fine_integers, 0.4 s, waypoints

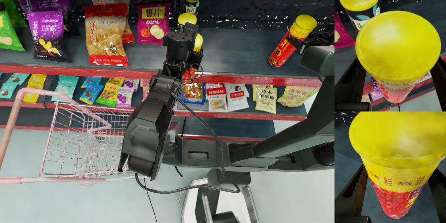R 381 -142 176, 86 42 -29, 44 -90 0, 66. L 261 267 216, 88 -29 -37, -33 -94 -5, 67. Camera -204 308 693, 41 4 -91, 7 -100 -1
38107,-14234,17605,-22677,-5226,-16759,6649,26099,26684,21569,24407,-4613,16754,6695

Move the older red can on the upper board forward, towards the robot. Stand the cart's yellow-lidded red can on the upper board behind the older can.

35654,-14433,17446,-22538,-5473,-16610,2618,30126,14654,21265,22877,-7098,15769,2655
